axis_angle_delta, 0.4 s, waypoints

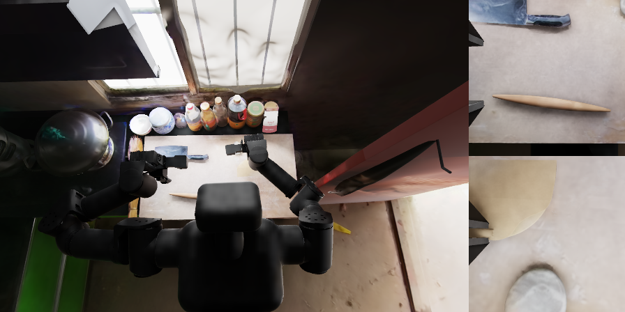R 399 -100 37, -8 -1 -100, 99 10 -8, 10. L 279 266 258, 0 -10 -100, -100 -1 0, 55. Camera 39 -22 1264, 29 1 -96, -2 -100 -1

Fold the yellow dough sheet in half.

right position: 0.2 -0.1 0.1; rotation: -0.27 -0.93 -0.26 0.3; gripper: 0.9
left position: 0.0 0.0 0.0; gripper: 5.4
